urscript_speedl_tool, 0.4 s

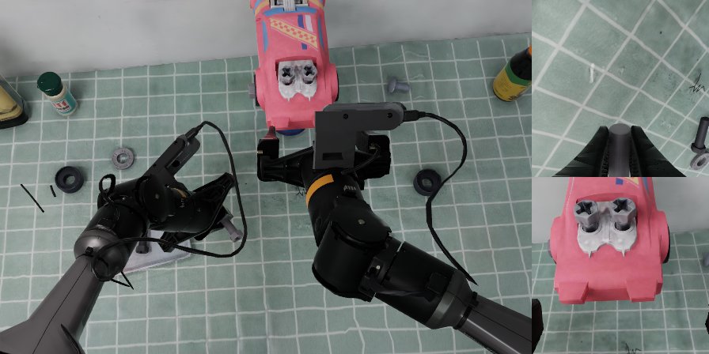R 61 666 277, -8 64 77, 100 5 6, 99. L -69 867 227, 40 90 15, 70 -41 59, 11. Camera 953, 0 95 32, 100 0 0

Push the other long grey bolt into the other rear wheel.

speedl(in_tool([-0.217, 0.055, 0.012, 0.76, -0.41, 0.55]), a=5) # right
rq_move(0) # right
speedl(in_tool([-0.094, 0.092, -0.020, -0.44, -0.05, -0.36]), a=5) # left
rq_move(237) # left
